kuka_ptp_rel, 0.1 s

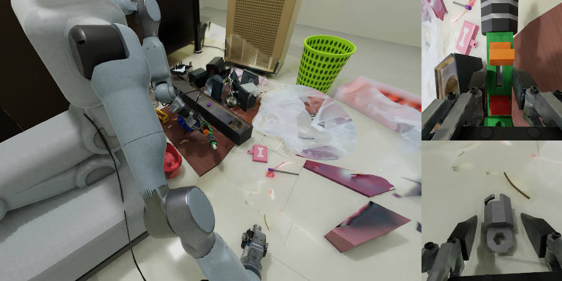R joints -73 40 -5 27 58 43 -49, 232 -555 8, 69 36 -62, 46 -89 0, 55. L joints -13 -71 118 -97 -34 11 -34, 372 -63 133, 40 -64 -66, -73 21 -65, 26. Camera -97 -660 893, 43 53 -74, 77 -63 0

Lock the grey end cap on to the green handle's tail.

R: PTP_REL {A1 0.07, A2 0.01, A3 -0.02, A4 -0.06, A5 0.00, A6 -0.02, A7 -0.01}
R: GRIP(56.1)
L: GRIP(0.0)
